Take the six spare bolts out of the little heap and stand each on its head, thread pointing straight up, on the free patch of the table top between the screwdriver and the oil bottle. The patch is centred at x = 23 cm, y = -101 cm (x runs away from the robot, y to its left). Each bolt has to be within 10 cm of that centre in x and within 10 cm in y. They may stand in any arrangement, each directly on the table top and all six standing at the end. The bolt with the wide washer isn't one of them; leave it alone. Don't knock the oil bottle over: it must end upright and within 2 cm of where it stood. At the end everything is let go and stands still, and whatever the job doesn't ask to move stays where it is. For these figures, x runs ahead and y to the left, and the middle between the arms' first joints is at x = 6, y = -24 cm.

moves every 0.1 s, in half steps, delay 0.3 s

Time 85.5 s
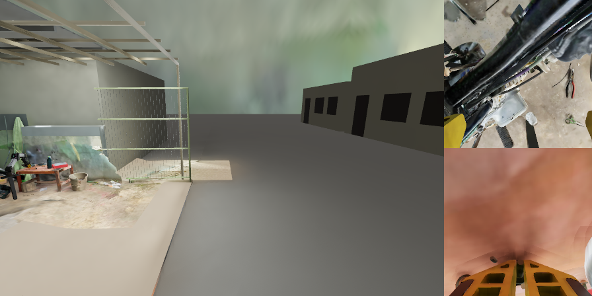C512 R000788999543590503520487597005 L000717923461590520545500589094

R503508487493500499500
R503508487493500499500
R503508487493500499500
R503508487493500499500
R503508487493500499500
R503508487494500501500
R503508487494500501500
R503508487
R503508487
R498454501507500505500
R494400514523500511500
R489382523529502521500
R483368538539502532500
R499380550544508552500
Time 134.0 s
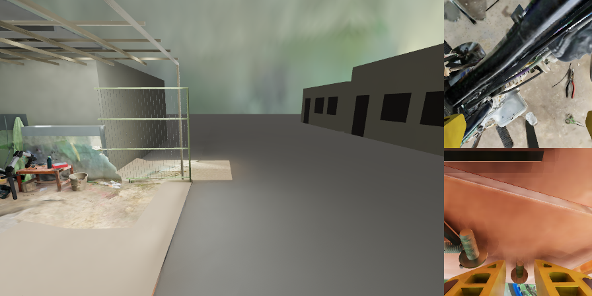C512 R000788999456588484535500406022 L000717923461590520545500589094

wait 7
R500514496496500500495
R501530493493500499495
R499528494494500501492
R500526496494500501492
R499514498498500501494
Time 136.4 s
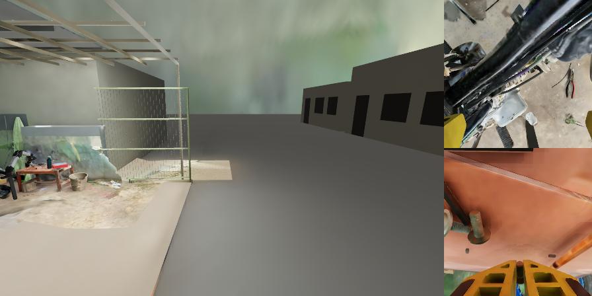C512 R000782999461591489534503406005 L000717923461590520545500589094

R648460575556520368500
R652466575556518357500
R652472575554518354500
R644466575554516354500
R635468571549514354500
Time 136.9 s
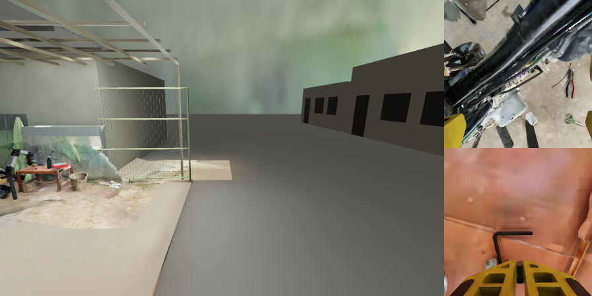C512 R000779999523597511532504405005 L000717923461590520545500589094

R623494552537514369500
R610508536527514385500
R579520518514510421500
R553526507504506451500
R532522502502504472500
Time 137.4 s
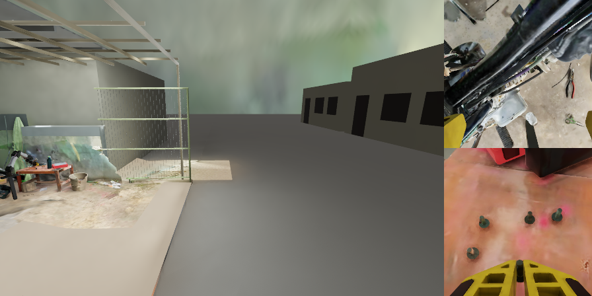C512 R000780999586544526529499404005 L000717923461590520545500589094

R517524498499502485500
R509530495496502488500
R509536491493502490500
R501520497498500496500
R494500505503498505500
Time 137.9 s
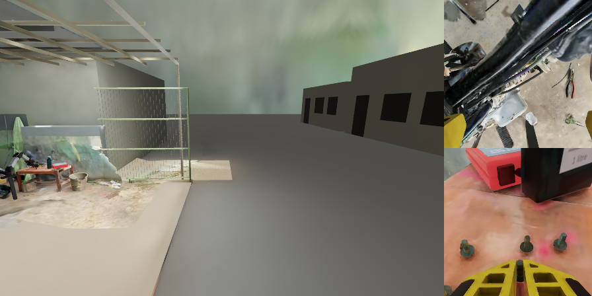C512 R000784999591533524527495404005 L000717923461590520545500589094

R492500506503498505500
R494502505503498505500
R496502504503498505500
R497502504503498505500
R497502504503498505500
R497502504503498505500
R496502504503498505500
R496502504503498505500
R496502504503498505500
R497502504503500505500
R497502504503500505500
R497500504503500505500
R497502504503498505500
R502494504504500498517
R505488502503502492517
R505486502503502492511
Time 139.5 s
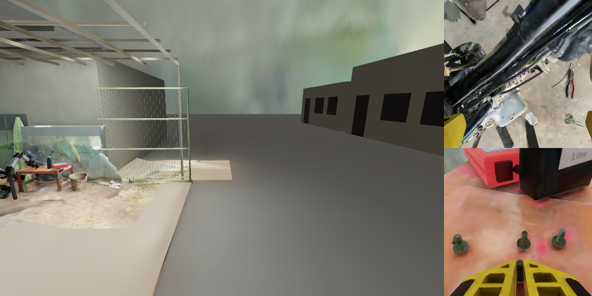C512 R000785999592531524527493404005 L000717923461590520545500589094

R503486501503502492500
R494448510514502493500
R485410519524500494500
R476412532527492504500
R464420543527482513500
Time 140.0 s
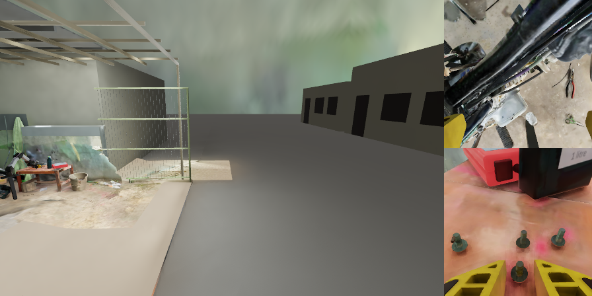C512 R000786999592532523527492404021 L000717923461590520545500589094

R435450540513450529500
R413482533498420539500
R395502510475392548500
R383498508466376553500
R377496493452370551500
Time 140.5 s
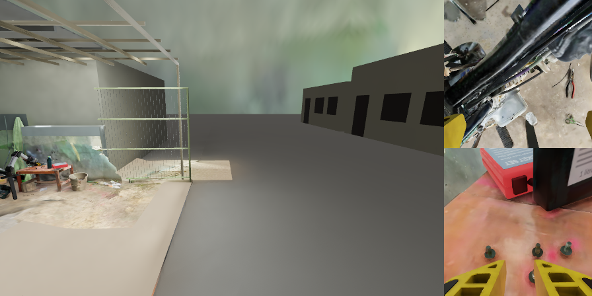C512 R000778999583542538542498409021 L000717923461590520545500589094

R376504473441366548500
R387518463429370536500
R393536449418372528500
R393526453419378517500
R393510462424382509500
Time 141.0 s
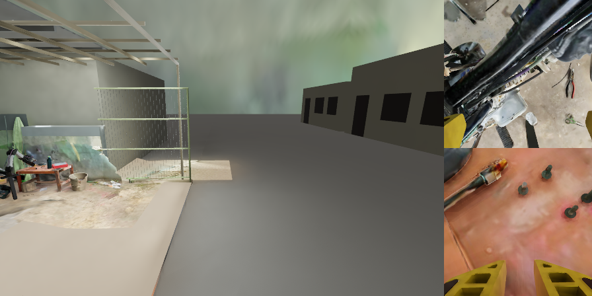C512 R000779999525578557592498462021 L000717923461590520545500589094

R415510474443408502500
R436514481458432497500
R460524482472460498500
R476530492484480499500
R493522495494492501500
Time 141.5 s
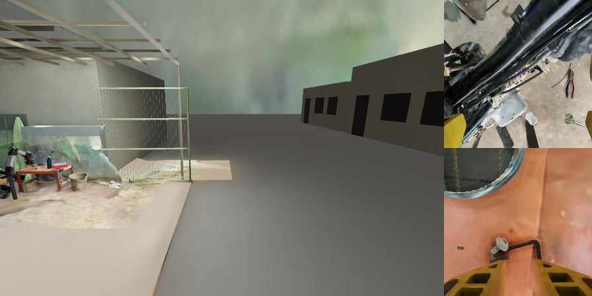C512 R000779999495597525597499525021 L000717923461590520545500589094

R499508498
R496504502
R496504502
R495502503
R494500505
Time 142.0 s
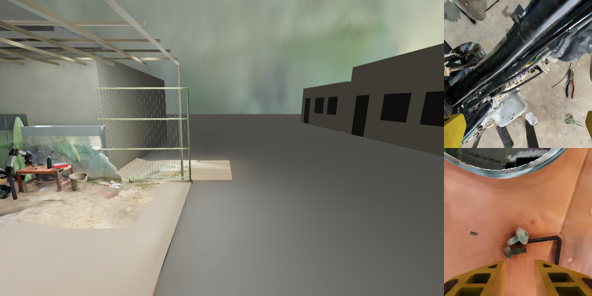C512 R000781999495598519596499529021 L000717923461590520545500589094

R495500507
R495500507
R495500507
R494500505
R495500507
R495500507
R495500507
R495500507
R495498507
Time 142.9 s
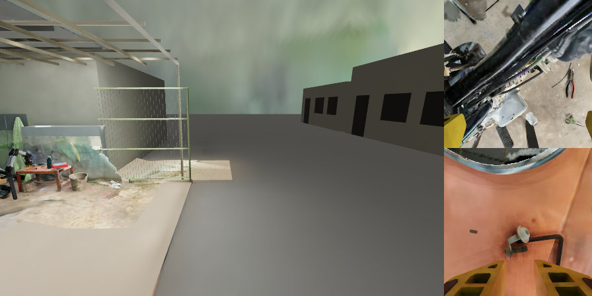C512 R000782999494598519595500530021 L000717923461590520545500589094

R496500506
R498500505
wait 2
R496512502498502501508
R496524500496502502508
R496532497494502501500
R497542495491502500500
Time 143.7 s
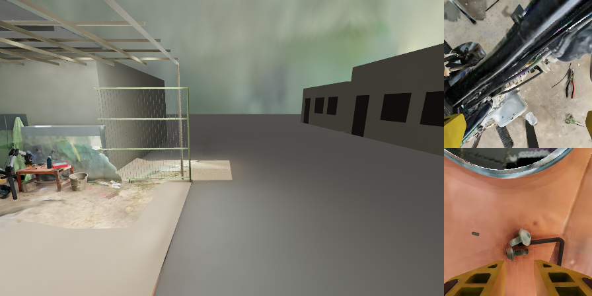C512 R000782999494598520595500530025 L000717923461590520545500589094

R504548489487502497500
R509550487487502497500
R507546487487502497500
R504544487487502497500
R501522493495500498500
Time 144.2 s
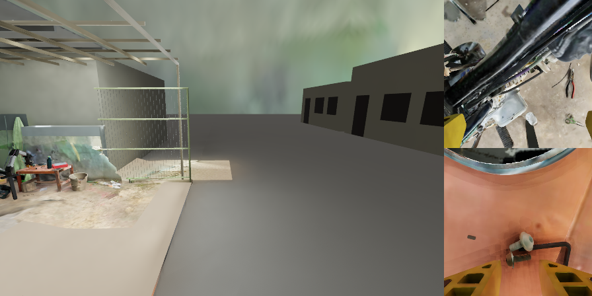C512 R000786999494598517595501531029 L000717923461590520545500589094

R497500499500500500500
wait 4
R502512495497500499495
R503526492493500499495
R503526492493500499492
R500524491493500499492
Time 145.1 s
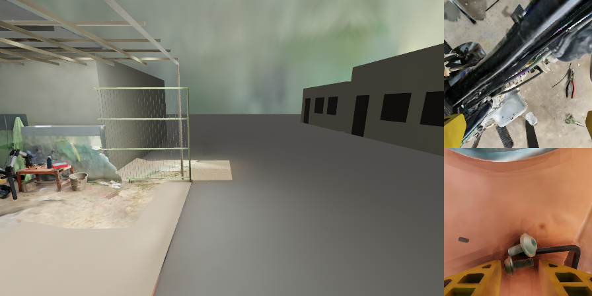C512 R000788999494599515595501531027 L000717923461590520545500589094

R499512494497500499492
R499500498500500500492
R501502497500500500495
R501502497500500500495
R501502497500500500506
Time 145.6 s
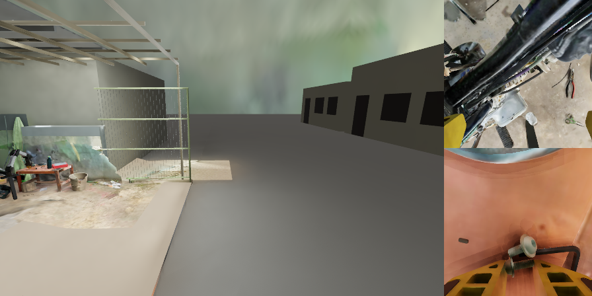C512 R000788999494599515595501531020 L000717923461590520545500589094

hold
hold
hold
hold
hold
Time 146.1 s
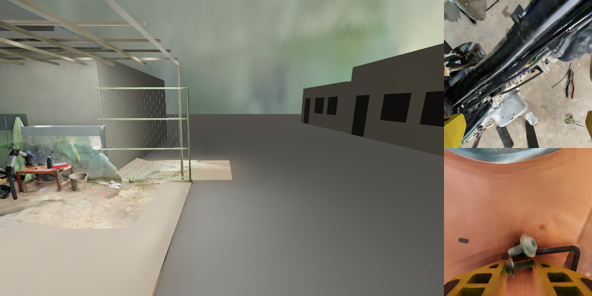C512 R000788999494599515595501531020 L000717923461590520545500589094

R500464509510502502500
R501426520520502503500
R494418519524502503500
R485420519525502505500
R470460490516498501500
R460498464505494497500
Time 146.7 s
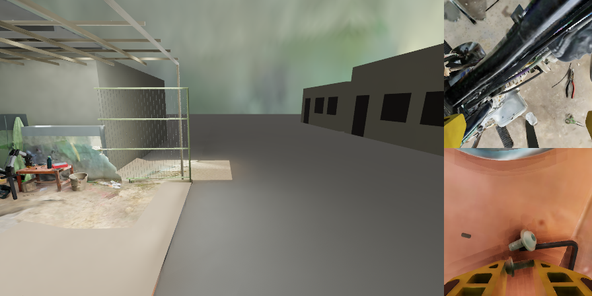C512 R000782999493597521595500531020 L000717923461590520545500589094

R461536455494494496500
R471550465488496495500
R490538489491502496500
R499538498494504496500
R505540497491504496500
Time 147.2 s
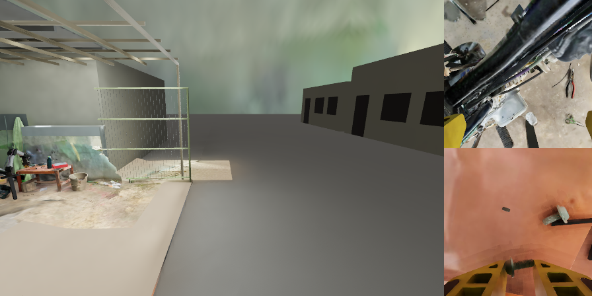C512 R000784999492598518593501536020 L000717923461590520545500589094

R505538497491504496500
R502516504496502497500
R498498510500500500500
R498500510
R498500510
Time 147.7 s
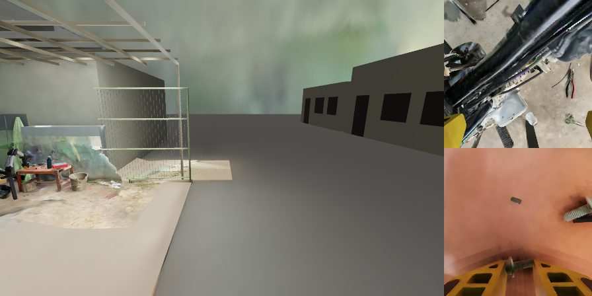C512 R000788999493599515593501536020 L000717923461590520545500589094

R499500512
R499500512
R499500512
R499500512
R500500509
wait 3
R503496501502502499514
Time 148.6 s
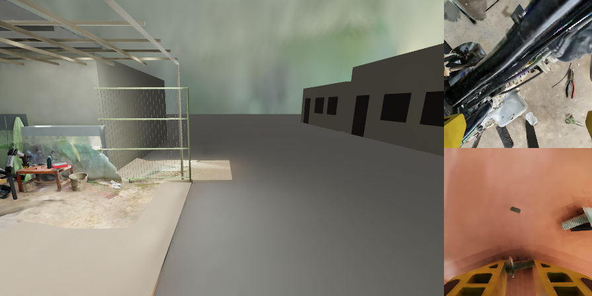C512 R000788999493598516593501536020 L000717923461590520545500589094

R504494503503502501509
R502460508513502503500
R499428516521504505500
R500418509517514503500
R503416501512524501500
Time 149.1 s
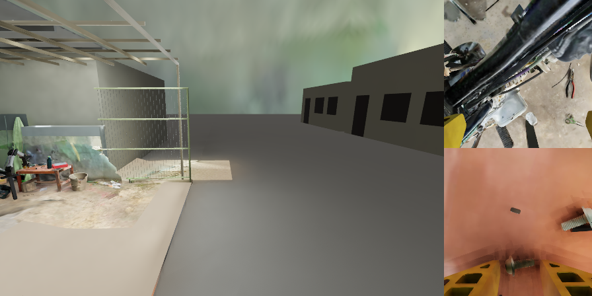C512 R000788999493598516593501536029 L000717923461590520545500589094

R509460482485552497500
R512498467463576494500
R506508463446600500500
R502516456436616506500
R497506459433622514500
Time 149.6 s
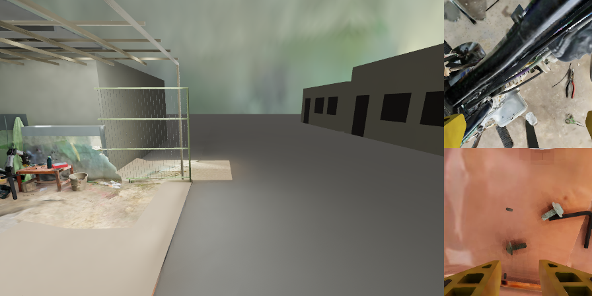C512 R000777999495598518598502518029 L000717923461590520545500589094

R490494467437624521500
R495490480443624529500
R493490490447624536500
R494480496457616544500
R491468505471608548500
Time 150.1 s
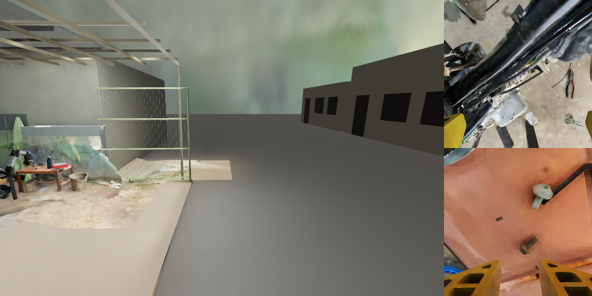C512 R000780999484598490583508445029 L000717923461590520545500589094

R495474498480584539500
R497476495486562530500
R496494496490536516500
R495520489487518509500
R495512494493506504500
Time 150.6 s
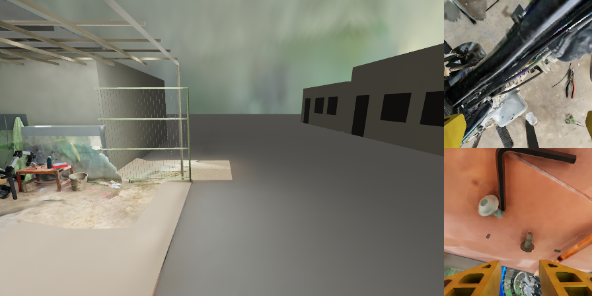C512 R000781999459591488541506409029 L000717923461590520545500589094

R496502496498500501500
R496500497
hold
hold
hold
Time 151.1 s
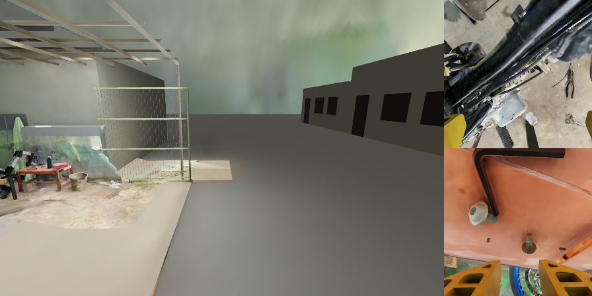C512 R000782999456589489536506407029 L000717923461590520545500589094

R497512486493502499495
R496526475484504499495
R495534473484504499495
R497540472481504498500
R499538476484502499500
R503532483487500500500
R503528483488500499500
R501526484488500499500
